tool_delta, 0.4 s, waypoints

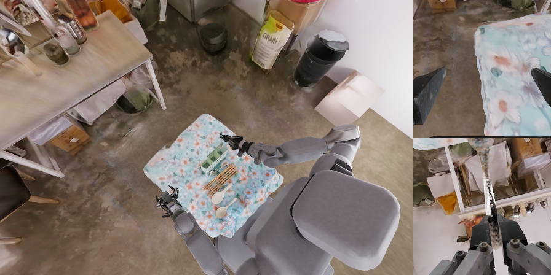R 89 1086 470, -75 40 54, -63 -14 -77, 12. L -255 1241 194, -54 59 60, 77 4 64, 88. Camera 1392, 0 92 39, 100 0 0

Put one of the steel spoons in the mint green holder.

R580488528500495496488
